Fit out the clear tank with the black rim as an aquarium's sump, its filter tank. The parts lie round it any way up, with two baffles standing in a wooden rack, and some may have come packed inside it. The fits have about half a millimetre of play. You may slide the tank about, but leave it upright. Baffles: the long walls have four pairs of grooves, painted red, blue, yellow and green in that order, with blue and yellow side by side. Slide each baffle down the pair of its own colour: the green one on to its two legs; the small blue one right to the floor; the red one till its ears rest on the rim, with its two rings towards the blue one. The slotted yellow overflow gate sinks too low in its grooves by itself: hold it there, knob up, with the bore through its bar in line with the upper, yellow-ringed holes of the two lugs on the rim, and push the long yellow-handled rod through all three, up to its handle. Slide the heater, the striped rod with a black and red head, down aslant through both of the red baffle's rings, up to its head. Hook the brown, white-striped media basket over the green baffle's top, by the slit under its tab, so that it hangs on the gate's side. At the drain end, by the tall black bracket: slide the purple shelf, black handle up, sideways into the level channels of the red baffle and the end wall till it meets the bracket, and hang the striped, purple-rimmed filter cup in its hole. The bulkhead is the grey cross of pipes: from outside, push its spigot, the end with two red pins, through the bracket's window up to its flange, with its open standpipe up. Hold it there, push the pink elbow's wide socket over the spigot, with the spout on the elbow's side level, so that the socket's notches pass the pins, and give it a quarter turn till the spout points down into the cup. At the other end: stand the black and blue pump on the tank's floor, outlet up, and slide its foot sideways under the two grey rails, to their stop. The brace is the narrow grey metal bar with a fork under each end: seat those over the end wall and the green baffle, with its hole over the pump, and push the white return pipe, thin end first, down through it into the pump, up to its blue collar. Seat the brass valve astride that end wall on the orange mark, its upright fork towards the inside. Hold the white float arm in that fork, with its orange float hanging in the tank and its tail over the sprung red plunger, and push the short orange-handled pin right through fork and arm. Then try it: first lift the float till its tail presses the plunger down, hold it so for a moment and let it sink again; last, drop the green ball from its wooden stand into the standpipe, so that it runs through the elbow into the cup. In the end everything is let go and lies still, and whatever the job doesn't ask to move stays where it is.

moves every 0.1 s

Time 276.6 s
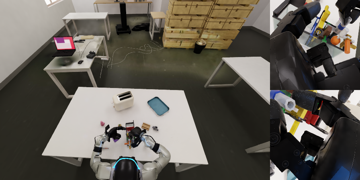C548 R497743330486598484418498557021e554723296 L473730338589462475460463416088e426738286

hold
hold
hold
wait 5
R500489501 L490506496504499508496
R501477501 L479512492507499515500
